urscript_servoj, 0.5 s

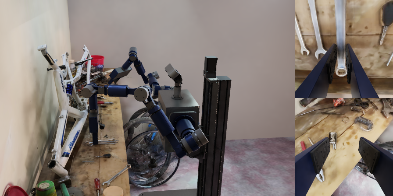R joints -83 0 150 -116 73 129 48, 421 -674 137, 49 -49 -72, -71 -71 0, 50. L joints -58 110 82 -56 -12 -88 -17, 518 101 47, 0 0 -100, 0 100 0, 14. Torso joints 385. Base. Head 0 42. Camera 402 1659 855, -10 -93 -34, -99 11 0
servoj([-1.4572, -0.0079, 2.6190, -2.0275, 1.2787, 2.2595, 0.8325]) # right
rq_move(107) # right
servoj([-1.0046, 1.9115, 1.4325, -0.9751, -0.2045, -1.5425, -0.3011]) # left
rq_move(213) # left
set_torso([0.385])
set_base([0.000, 0.000, 0.0000])
set_head([0.0001, 0.7314])

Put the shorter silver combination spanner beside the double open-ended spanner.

servoj([-0.9960, 1.9145, 1.4286, -1.0295, -0.2046, -1.4779, -0.2959]) # left
rq_move(255) # left
set_base([0.000, 0.000, -0.0001])
set_head([0.0000, 0.7297])
